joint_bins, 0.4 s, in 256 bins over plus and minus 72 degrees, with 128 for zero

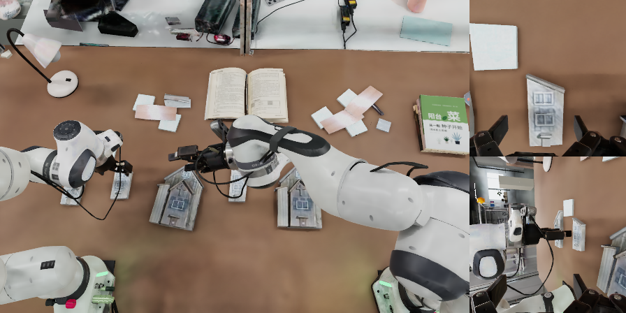R joints 68 27 -8 -104 118 146 -40, 331 202 257, -2 93 -37, 1 -37 -93, 87. L joints 13 -5 -25 -163 -3 158 -9, 356 465 70, 0 1 -100, 0 -100 -1, 87. Camera 1 4 1129, 38 2 -93, 3 -100 -1

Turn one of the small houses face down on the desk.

128 128 128 128 128 128 128 254 128 128 128 128 128 128 128 255
